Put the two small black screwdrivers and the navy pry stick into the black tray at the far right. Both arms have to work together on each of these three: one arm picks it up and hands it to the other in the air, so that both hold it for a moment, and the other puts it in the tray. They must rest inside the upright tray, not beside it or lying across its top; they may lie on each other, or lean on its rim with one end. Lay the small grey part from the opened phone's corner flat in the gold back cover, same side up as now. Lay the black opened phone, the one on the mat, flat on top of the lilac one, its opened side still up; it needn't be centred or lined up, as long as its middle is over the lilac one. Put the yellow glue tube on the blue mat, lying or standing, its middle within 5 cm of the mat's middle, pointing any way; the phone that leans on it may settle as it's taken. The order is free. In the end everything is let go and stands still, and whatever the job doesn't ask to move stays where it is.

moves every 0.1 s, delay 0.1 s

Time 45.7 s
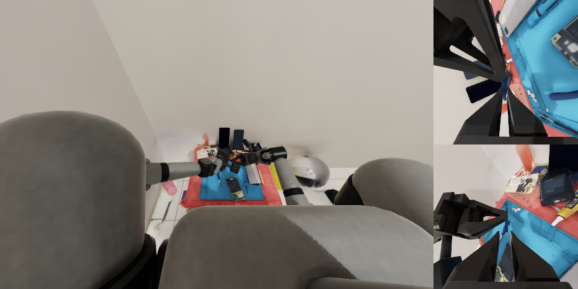C545 R522641357416550521552565555020e569603264 L515643364543565563463576447008e437565288

R496503503500501499500
R496504503
R495503502
R497501502
R500501502501501499495
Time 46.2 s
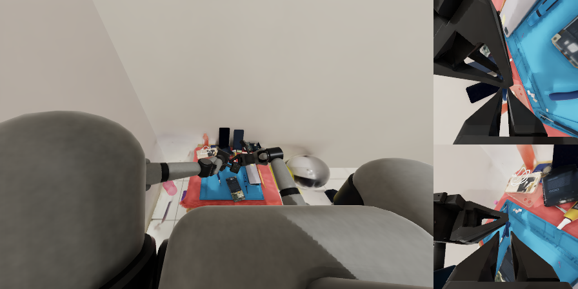C545 R519642358416550521553566554020e567604265 L515643364543565563463576447008e437565288

R502501502500501498495
R502500502500501499492
R502500501500501499493
R501500501500501499494
R500498501500500500495
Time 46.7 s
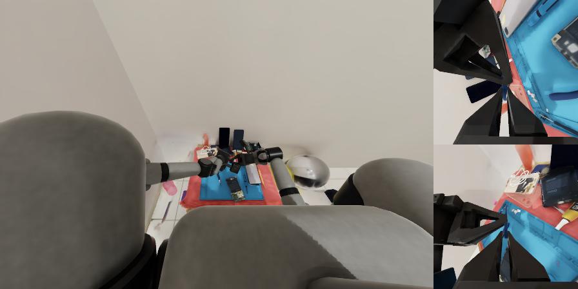C545 R519643358417551522554564554008e567604265 L515642364543565563463576447008e437565288

R500498501500500500495
R500499500500500500495
hold
hold
R500498500500500500506
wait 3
L500499500500500500519
L500499500500500500519
